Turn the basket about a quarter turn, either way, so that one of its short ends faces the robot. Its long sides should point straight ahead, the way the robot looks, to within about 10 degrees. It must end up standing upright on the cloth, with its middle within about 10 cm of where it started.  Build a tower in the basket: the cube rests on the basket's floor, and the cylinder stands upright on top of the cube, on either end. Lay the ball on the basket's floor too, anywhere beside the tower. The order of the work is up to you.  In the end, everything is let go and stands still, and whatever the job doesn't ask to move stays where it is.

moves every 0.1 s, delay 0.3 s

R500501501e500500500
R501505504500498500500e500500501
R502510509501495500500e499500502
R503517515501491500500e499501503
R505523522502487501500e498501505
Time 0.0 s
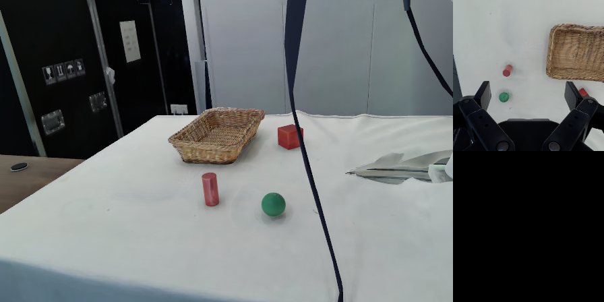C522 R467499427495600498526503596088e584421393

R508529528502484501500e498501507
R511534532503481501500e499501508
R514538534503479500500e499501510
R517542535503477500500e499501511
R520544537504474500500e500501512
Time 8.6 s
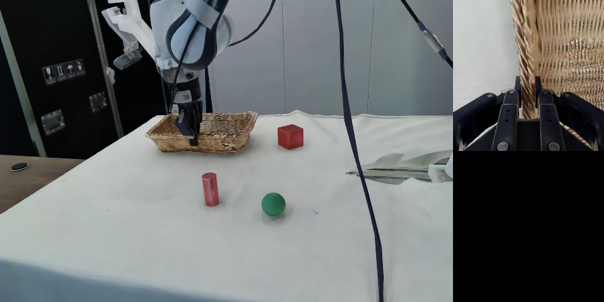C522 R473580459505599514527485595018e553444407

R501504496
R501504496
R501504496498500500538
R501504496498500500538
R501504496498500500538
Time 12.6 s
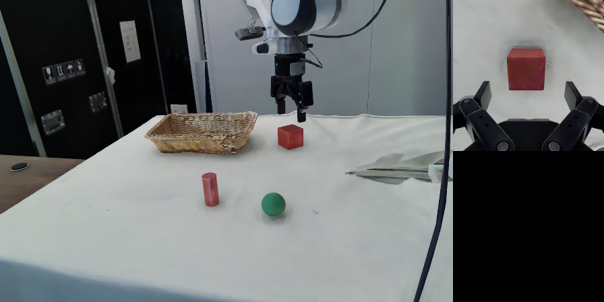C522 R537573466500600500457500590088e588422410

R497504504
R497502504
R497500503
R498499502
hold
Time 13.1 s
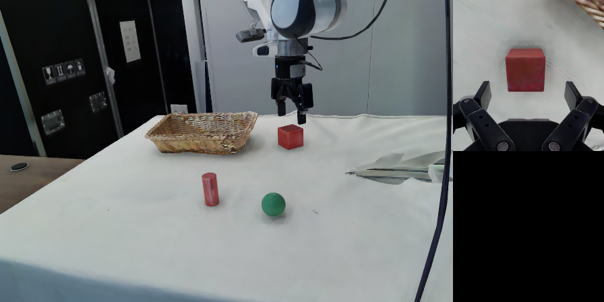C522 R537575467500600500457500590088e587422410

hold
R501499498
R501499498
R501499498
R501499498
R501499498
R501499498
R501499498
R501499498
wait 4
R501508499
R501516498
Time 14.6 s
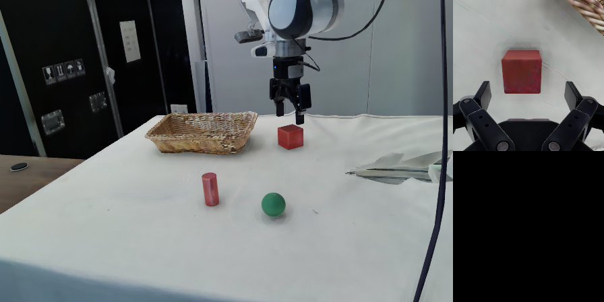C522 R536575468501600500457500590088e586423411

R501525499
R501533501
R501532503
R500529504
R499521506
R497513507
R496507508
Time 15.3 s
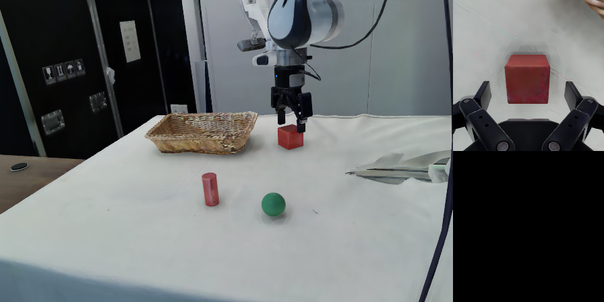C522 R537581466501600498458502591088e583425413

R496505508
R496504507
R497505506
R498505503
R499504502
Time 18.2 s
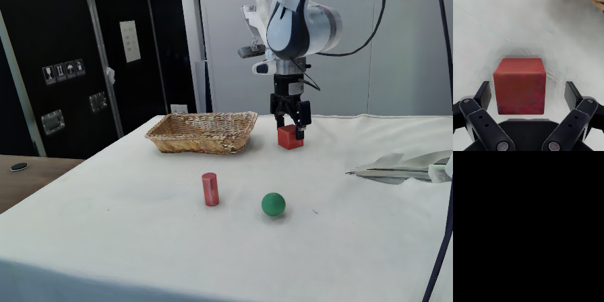C522 R536586467500600500457500590088e579428416

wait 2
R500500500500500500460
R500500500500500500460
R500500500500500500460
R500500500500500500460
R500500500500500500460
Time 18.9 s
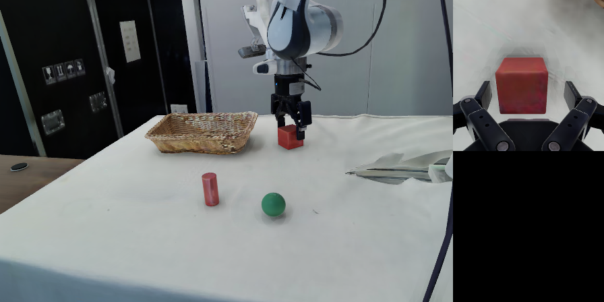C522 R536585467500600500457500590079e579428416

R500501500500500500460
R500501500500500500460
R499500500500500500460
hold
hold
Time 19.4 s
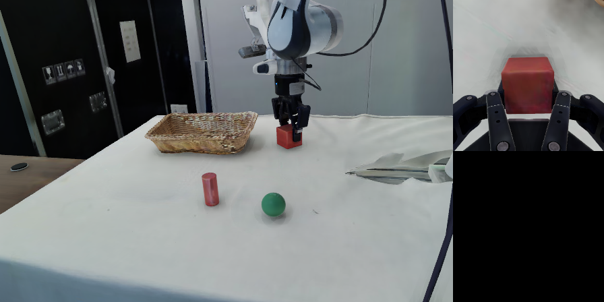C522 R537585467500600500457500590051e580427416

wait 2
R500490500
R500480501
R500457500
R501437500
R486428504501503499490
R470426507501506499490
R448442511502508499490
R432460517502510498490
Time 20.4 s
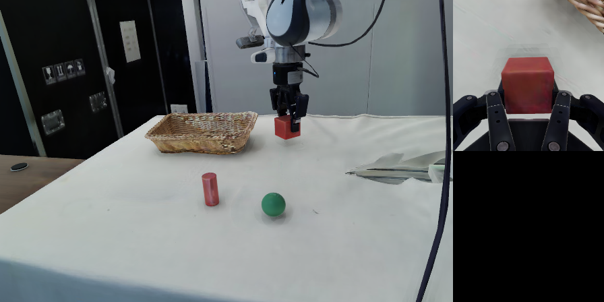C522 R535576467500600499457501590051e585424412

R421485522502511497490
R415504526501511496490
R418528528501511495490
R423545529500511495490
R438559525500511495490
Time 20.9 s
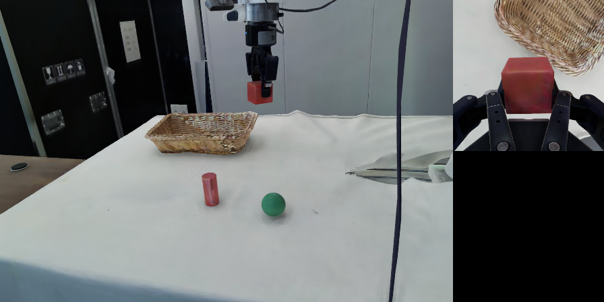C522 R516554469496600499467499594051e590421406

R452566521500510496490
R467563516500509497490
R476557514501508498490
R483545512501507499490
R487536510502505500490
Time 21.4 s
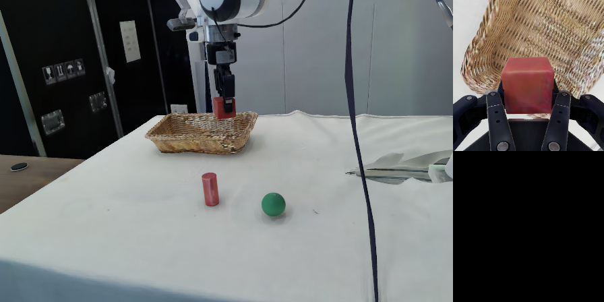C522 R494566474499600499478501598051e571432415

R489526508502504500490
R490520507502503500490
R491515506
R491512506
R491511506
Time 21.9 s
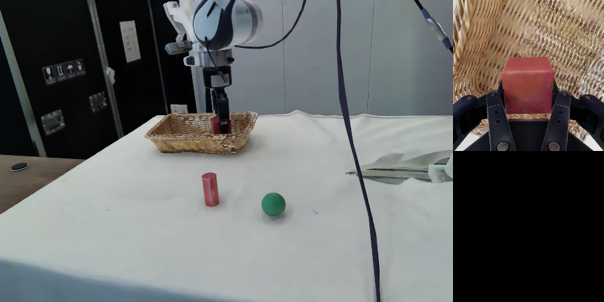C522 R491579476501600499483501599051e563440419

R492511506
R493511505
R495509504
R498506503
R500502502
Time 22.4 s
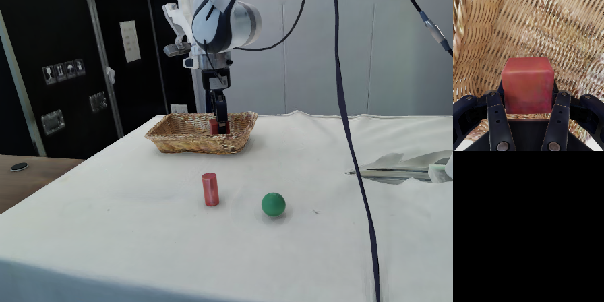C522 R489581476500600499485501599051e562441420

R503503501
R503503501
R504503501
R504503501500500499529
R504503501500500499529
R503503501500500499529
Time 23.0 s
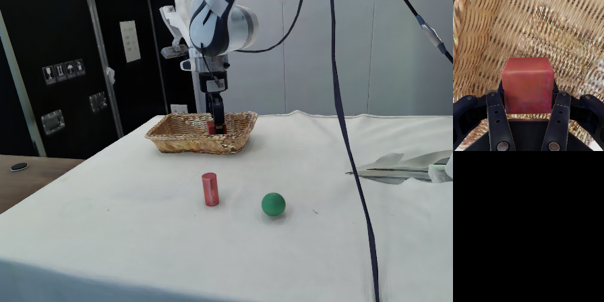C522 R488581477500600500485500599051e560443420

R503502501500500500522
R499498501500499500510
R498494500
R498493500
R499494499
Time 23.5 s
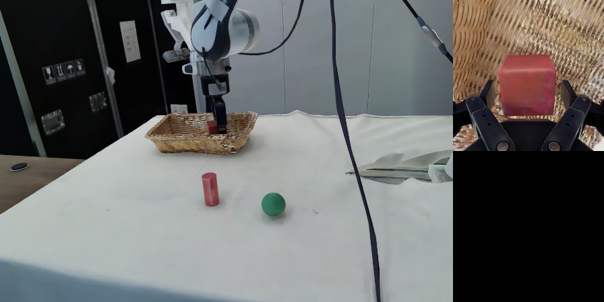C522 R489584477501600500485500599080e560444421

R501495498
R502496497
R503497497
R503497497
R503486497
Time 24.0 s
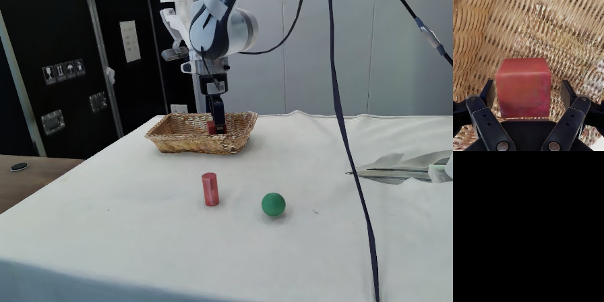C522 R488583478500600500485500599080e560443420

R503476498
R506458487
R509445475500501500500
R518450451
R526460430501503500500
R533477415502503499508
R536490408502503499508
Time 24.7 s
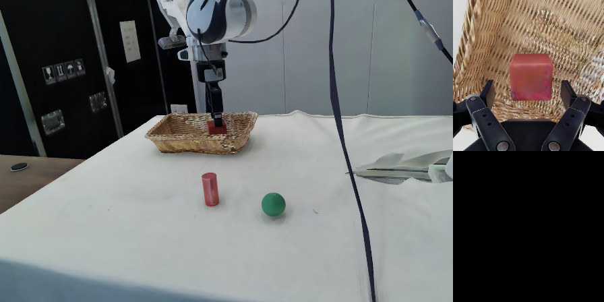C522 R487572475500600499484501599080e564438417

R535499409502503500508
R533504411502504501500
R532507415503504502500
R530508417503504502500
R529509418503503503500
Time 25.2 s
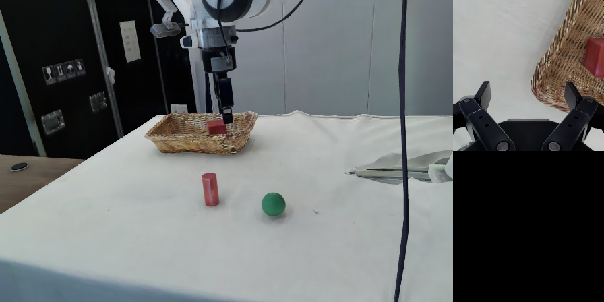C522 R496564443502600498487503599088e576425404

R527510418502503503500
R525510425502503503500
R523510431502503503500
R519510442502503503500
R516510450502503503500
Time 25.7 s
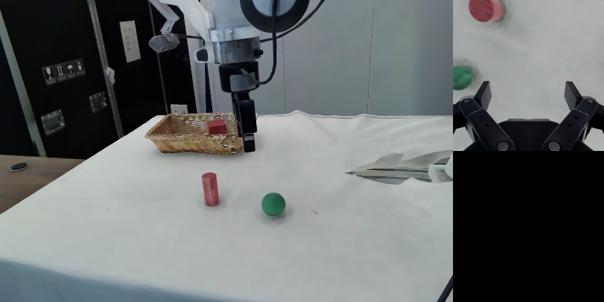C522 R506569410503600498490502599088e584421395

R512509460502503503500
R509509467501503503500
R505508477501502503500
R502508485501502503500
R499507492501502503500
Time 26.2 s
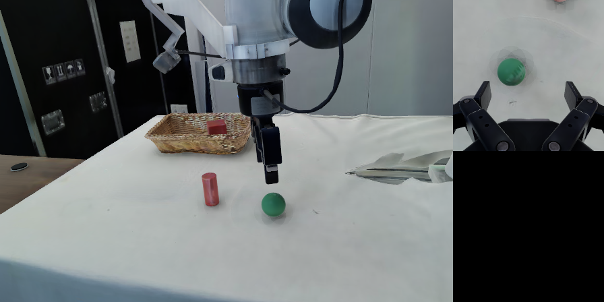C522 R514574388503600499492501600088e586420390

R498506496501502503500
R497505498
R496505498
R496504498
R496504498
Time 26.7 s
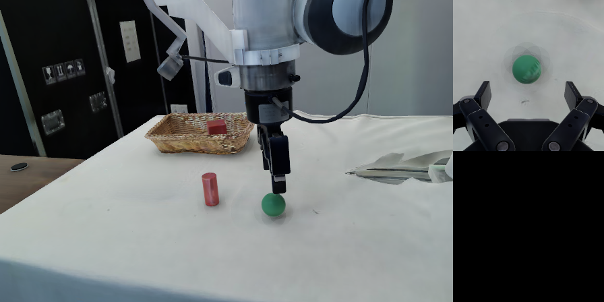C522 R515575383502600500493500600088e586420388

R498505498
R499504498
R500503499
R499501499
hold
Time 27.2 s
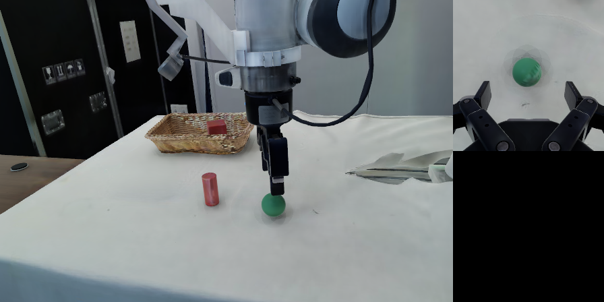C522 R515576383500600500494500600088e585420388

R499498500
R499498500
R499498501
R499498501
R499498501
R499498501
R499498501
R499498501
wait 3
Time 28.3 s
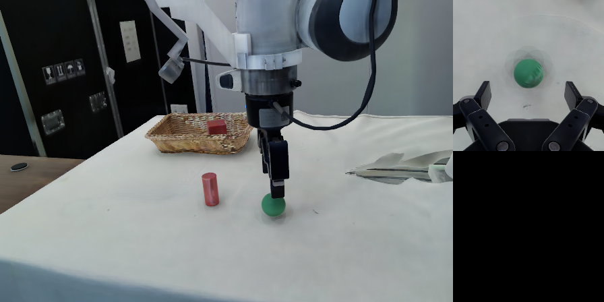C522 R515576383500600500494500600088e584421388

hold
R501508501
R501518501
R501527501
R501535501
R501535501
R500532501
R498523501
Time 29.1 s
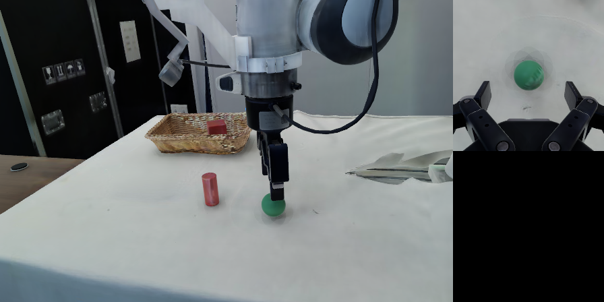C522 R514578382500600501493499600088e582421389

R496515500
R496509500
R496506499
R498506499
R499506499
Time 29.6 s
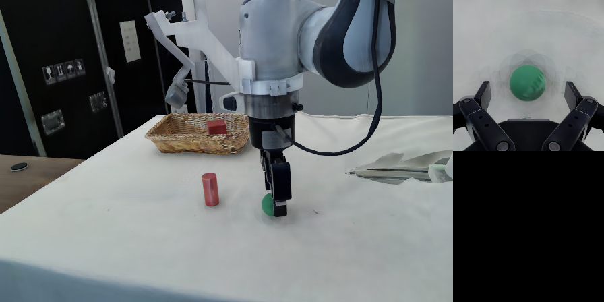C522 R515586383501600500494500600088e575425389

R500506499
R500504499
R499502500
hold
hold
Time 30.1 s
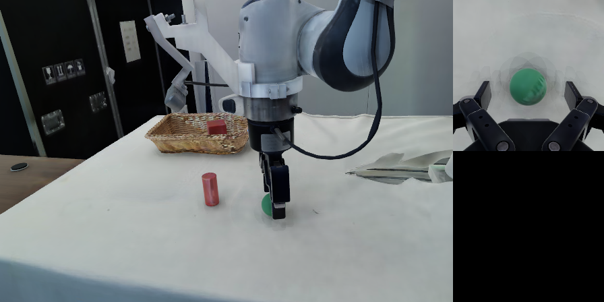C522 R515587383500600500494500600088e573426389

R500498500
R501498500
R501498500
R501498500
R501498500
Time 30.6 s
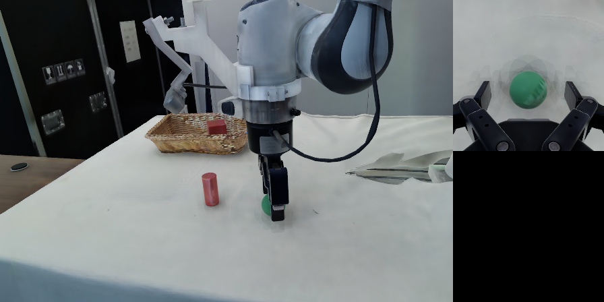C522 R514588383500600500494500600088e572426389

R501498500
R501498500
R501498500
R501498500
R501498500
R501498500
R501498500
R501498500
R501498500
R501499500500500500460
R502499500500500499460
R502499500500500499460
R502500500500500499460
R502500500500500499460
R502500500500500500460
R502500500500500500460
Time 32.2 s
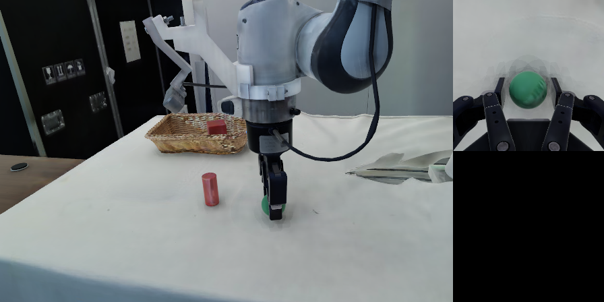C522 R514587383500600500494500600051e573426389

R501500500499500500460
R501500500499500500460
hold
hold
hold
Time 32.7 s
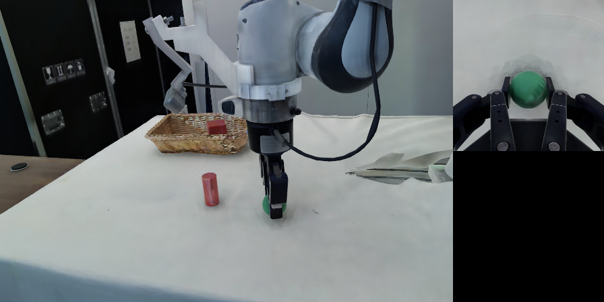C522 R515587383500600500494500600044e573426389

hold
R499490503
R498479504
R489466522500502500490
R481456540501503500490
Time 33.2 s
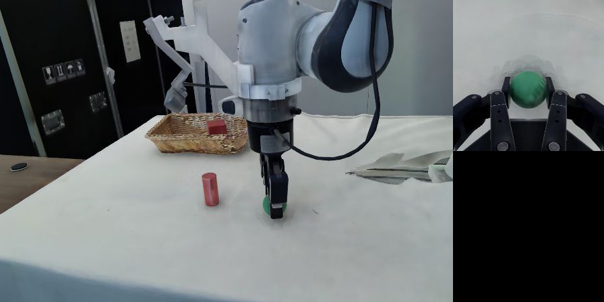C522 R515587383501600500494500600044e574425390

R472454560501505500490
R465456572500505501490
R460464578500506500490
R458472580500506500490
R457480580500506499490
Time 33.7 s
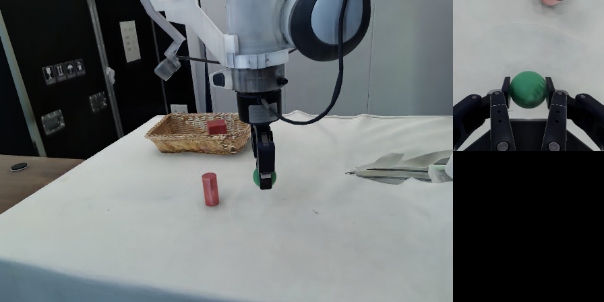C522 R510575394501600500497500600044e582421392

R455485579499506499490
R453492580499506499490
R450497582499505498490
R449504584499505498490
R447508585499505497490
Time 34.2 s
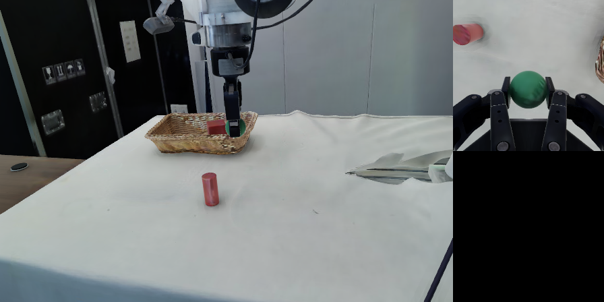C522 R497560427498600501506499600044e584421399

R447514586499506498490
R446518587499506498490
R448527585499506498490
R450535582499505498490
R458550566500504498490
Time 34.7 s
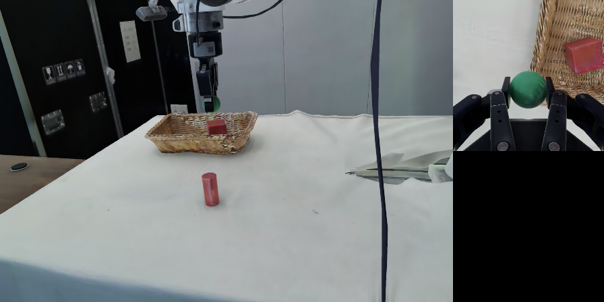C522 R485556454499600500512500599044e575427407

R465562550500504498490
R474568530500502498490
R481567516
R485557509
R487546507
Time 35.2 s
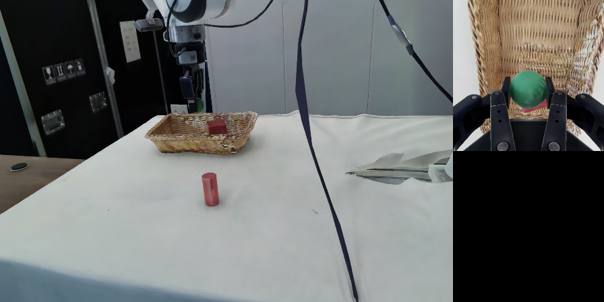C522 R473564478499600499519501598044e562441420

R488534506
R488526506
R488520506
R489518505
R489517505
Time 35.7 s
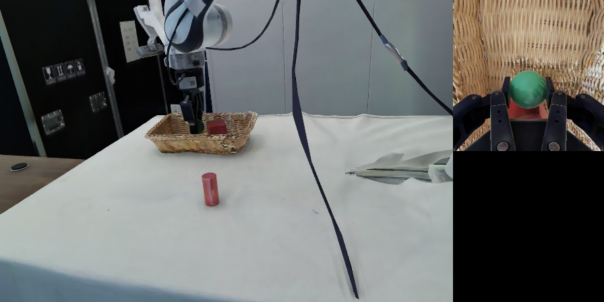C522 R472579480501600498520501598044e555451424

R490518505
R490518504
R490518504
R492518504
R494515502
R497510502
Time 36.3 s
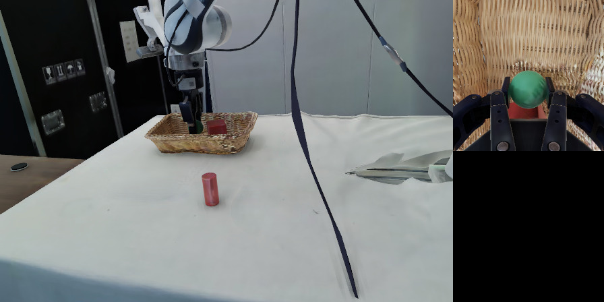C522 R471580480500600499520501598044e555452424

R500503502
R503504501
R504504500
R504504500
R505504500
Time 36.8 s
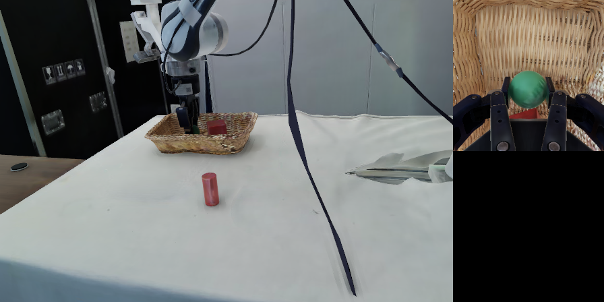C522 R468583481499600500519500598044e553455425

R505504500500500499530
R505504500500500499530
R504504500500500499530
R504502500500500499522
R501498500500500500510
R499493500
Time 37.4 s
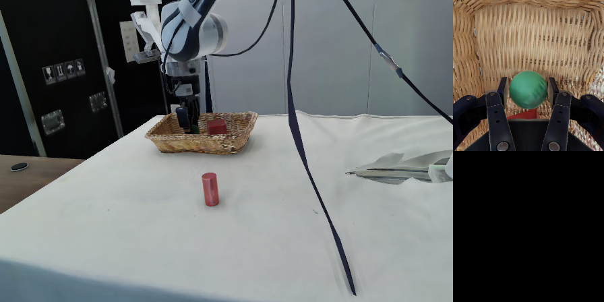C522 R469584481500600500519500598057e552455425

R498492500
R499493499
R501495498
R503496498
R503497498
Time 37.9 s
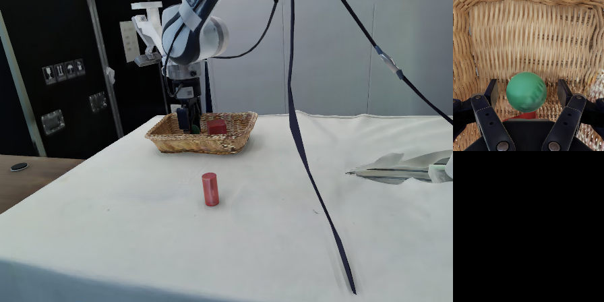C522 R469585482500600500519500598073e552456425

R504498498
R504488498
R505478497
R507458486
R509443474500498499500
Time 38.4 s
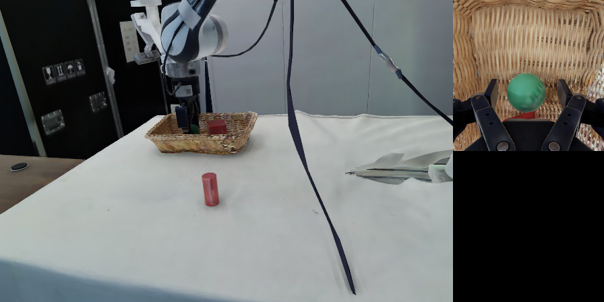C522 R468584482499600500519500598073e552455425

R515445449500497498500
R520453428500496498500
R526471413500496498515
R530485406501496498515
R530496406501496499514
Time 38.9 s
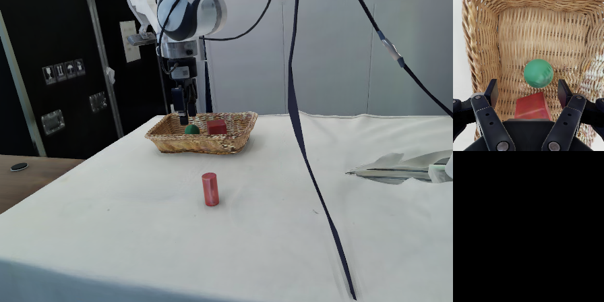C522 R468569475499600500517501599073e557446420

R528501409502496499500
R527504413503496500500
R524505416504496500500
R522506423504496501500
R519507428503496501500
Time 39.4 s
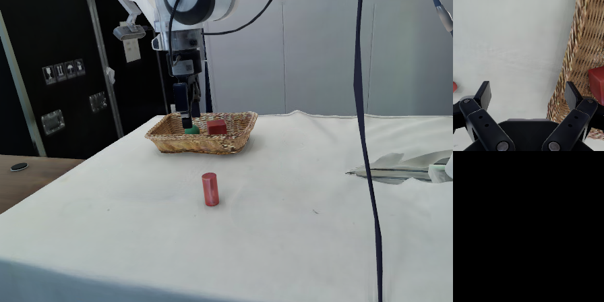C522 R476564440501600497510503599088e566432406

R516507439503496501500
R513507448503497501500
R510507459503498501500
R507507467503498502500
R504507478503499502500
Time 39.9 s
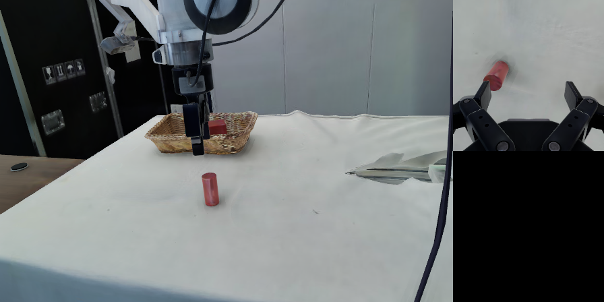C522 R483568409502600497505503600088e571427397

R502506485503499502500
R500503493503499502500
R498501498503500501500
R496499500503500501500
R496499500503500501500
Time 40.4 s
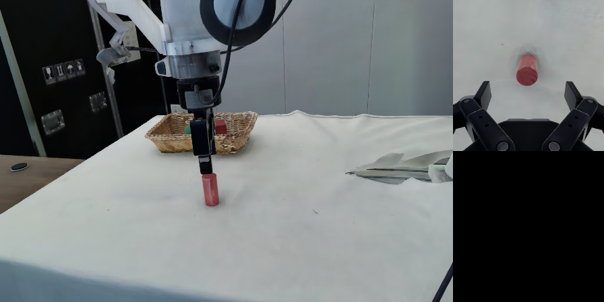C522 R487571398502600497502503600088e571427394

R496499500503500501500
R496499500503500501500
R495499499
R496499499
R497499500
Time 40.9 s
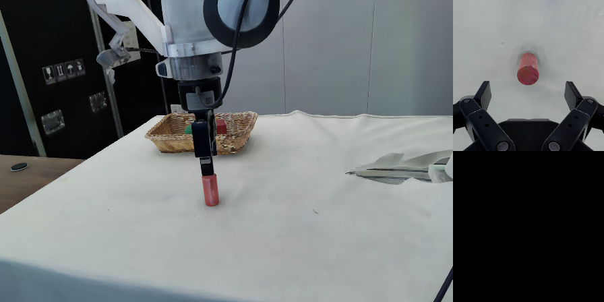C522 R487572398502600499502501600088e571427393

R498499501
R498500502
R499500502
hold
hold
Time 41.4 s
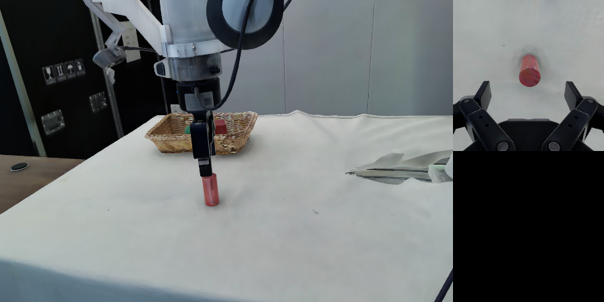C522 R486571397501600500502500600088e571427393

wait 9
R500509500
R499518500
R499526500
R499532500
R498530500
R498526501
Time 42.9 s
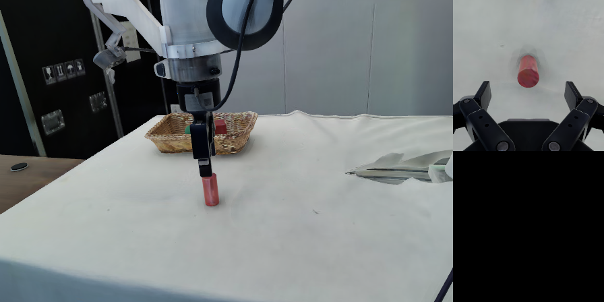C522 R486572398501600500502500600088e570427394

R497516502
R496509502
R496504502
R496502502
R497502502
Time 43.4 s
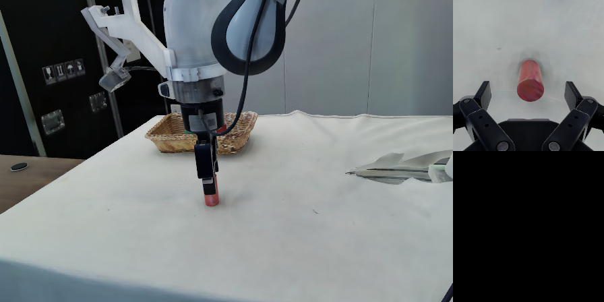C522 R487581397502600500501500600088e565431394

R498502502
R498503502
R499503502
R499503501
hold
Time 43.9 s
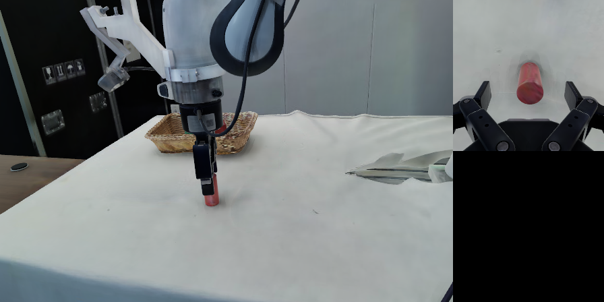C522 R486581397501600500502500600088e565431395

hold
hold
hold
hold
hold
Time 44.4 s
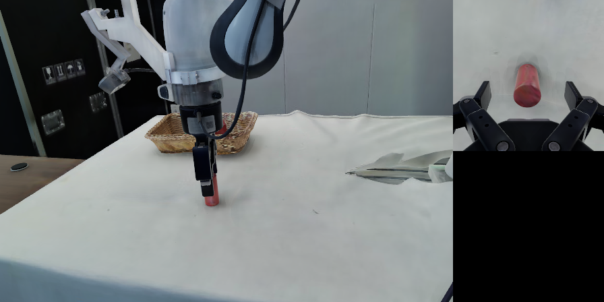C522 R486582398501600500502500600088e564432395

hold
hold
hold
hold
R501499501500500500460
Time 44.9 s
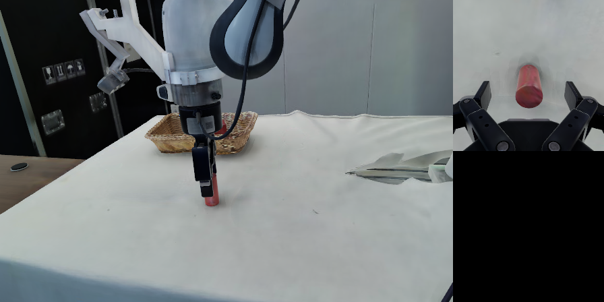C522 R485582397501600500502500600088e564432394

R501499500500500500460
R501499500500500500460
R501499500500500500460
R501499500500500500460
R501499500500500500460
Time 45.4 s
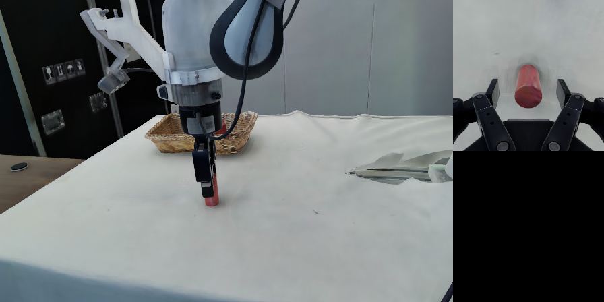C522 R485582398501600500502500600064e564432394

R501499500500500500470
R501499500500500500471
R501499500500500500471
R501499500500500500471
hold
